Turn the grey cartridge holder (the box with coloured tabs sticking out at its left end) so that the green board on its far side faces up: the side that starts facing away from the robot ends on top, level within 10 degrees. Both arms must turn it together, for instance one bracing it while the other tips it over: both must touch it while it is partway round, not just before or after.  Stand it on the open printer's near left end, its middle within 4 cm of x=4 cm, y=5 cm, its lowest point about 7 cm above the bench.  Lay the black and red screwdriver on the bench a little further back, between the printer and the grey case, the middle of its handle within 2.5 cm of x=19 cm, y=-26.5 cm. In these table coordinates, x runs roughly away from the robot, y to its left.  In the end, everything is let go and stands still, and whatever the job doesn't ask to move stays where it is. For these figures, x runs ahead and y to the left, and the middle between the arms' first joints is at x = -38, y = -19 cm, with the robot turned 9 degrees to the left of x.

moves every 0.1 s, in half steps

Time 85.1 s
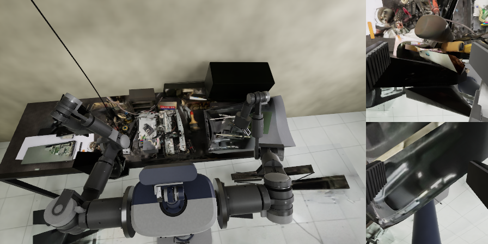C557 R580778402498599490578496438075e602753361 L376726378495596529600502510074e417715361

R482500498502492502500
R466498497504484502500
R436498496508470505500
R412500494511458507500e484500501
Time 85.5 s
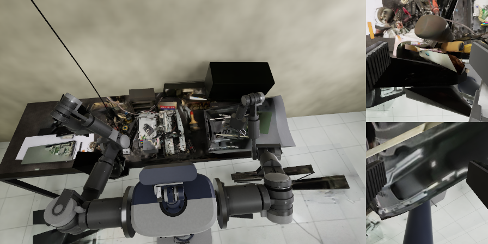C557 R570778401497600494588500453075e598754361 L376726378495596529600502510074e417715361

R400500493513454507493e484498502
R400498493513450507493
R396498492513450507492
R396498492513452507500
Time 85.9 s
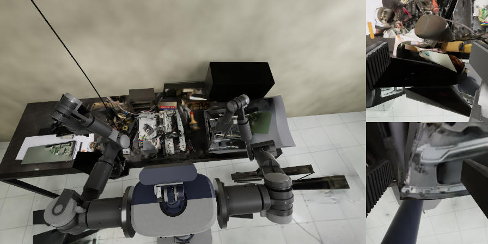C557 R548778400492600503599508489066e593754361 L376726378495596529600502510074e417715361

R394498490511452507495e477490510
R394498490511452507500e479486510
R398510493513450507494
R394520494513452507500
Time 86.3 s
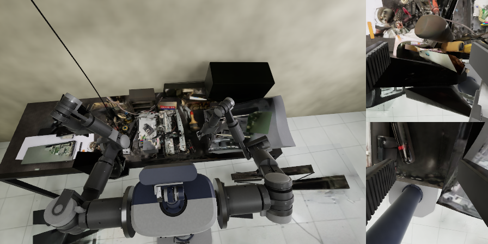C557 R524780399484598509595513528059e587753361 L376726378495596529600502510074e417715361

R414548496508466505500
R436572500504478502500
R464578501500490500500e510520481
R484572501e518516482
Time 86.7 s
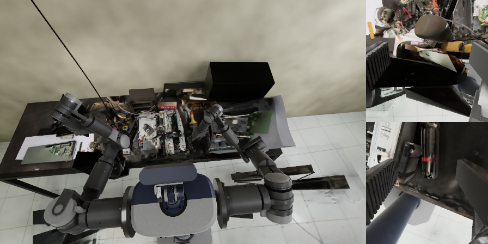C557 R510793400480597511589514543058e585756358 L376726378495596529600502510074e417715361

R496552502
R500538500
R502518498
R504506498
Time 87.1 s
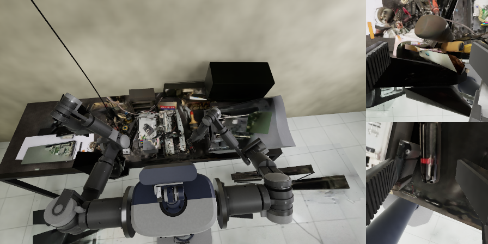C557 R510799400480598510589514543058e586758356 L376726378495596529600502510074e417715361

hold
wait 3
R502502498500500500495
R502504498500500500495
R504504498
